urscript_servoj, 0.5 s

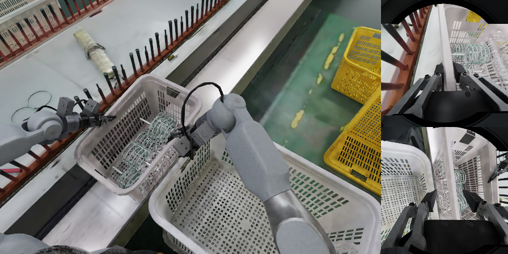R joints -111 -58 88 80 56 36 -74, 468 -18 327, -14 55 -82, 38 80 47, 65. L joints 76 35 -39 -110 -128 21 -5, 567 304 262, 71 -26 -66, -25 -96 11, 23. Camera 124 -191 1078, 51 16 -84, 31 -95 0
servoj([-1.9337, -1.0092, 1.5401, 1.3979, 0.9705, 0.6241, -1.2859]) # right
rq_move(87) # right
servoj([1.3206, 0.6164, -0.6732, -1.9226, -2.2356, 0.3636, -0.0927]) # left
rq_move(197) # left

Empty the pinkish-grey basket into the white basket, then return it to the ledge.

servoj([-1.9780, -1.0596, 1.6019, 1.3569, 0.9485, 0.6645, -1.3368]) # right
rq_move(90) # right
servoj([1.3153, 0.6332, -0.6537, -1.9243, -2.2352, 0.3507, -0.0731]) # left
rq_move(128) # left
